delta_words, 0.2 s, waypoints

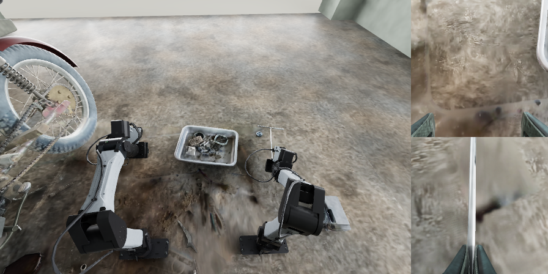R 359 829 479, 15 73 67, 98 -1 -20, 7. L -304 665 449, -1 86 52, 100 -1 3, 63. Camera 892, 0 78 62, 100 1 0

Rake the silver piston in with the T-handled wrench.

R right 10 down 40 near 12 tipaway 1 ccw 2 tipleft 1 close 7 L right 0 tipaway 0 close 1
